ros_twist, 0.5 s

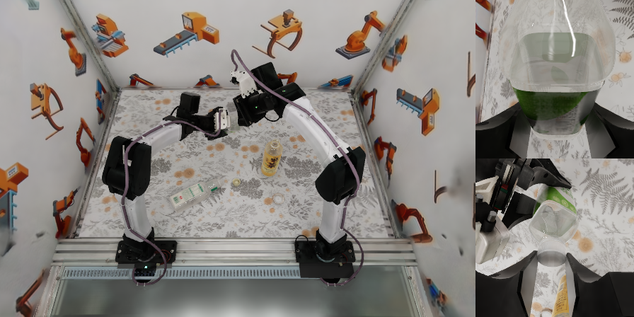R 398 -24 229, 40 54 -74, 71 -69 -13, 31. L 444 43 123, 29 -84 -45, -89 -7 -44, 55. Camera -167 5 945, 50 -1 -87, 0 -100 1

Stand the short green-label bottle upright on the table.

right_twist: {linear: {x: 0.000, y: -0.004, z: 0.004}, angular: {x: -0.01, y: -0.02, z: 0.01}}
right_gripper: {position: 0.056}
left_twist: {linear: {x: 0.000, y: -0.002, z: 0.002}, angular: {x: -0.01, y: -0.01, z: 0.00}}
left_gripper: {position: 0.052}
